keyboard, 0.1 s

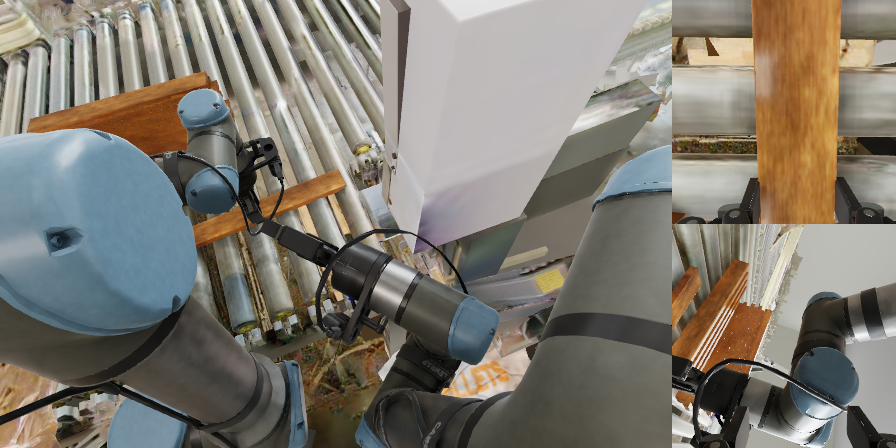R -151 500 281, -86 0 51, -16 -94 -29, 70. L -273 727 465, 0 100 0, 37 0 -93, 52. Camera 743, -11 86 49, 99 13 0

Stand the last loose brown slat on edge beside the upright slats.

R> k3 j2 L> w1 x41
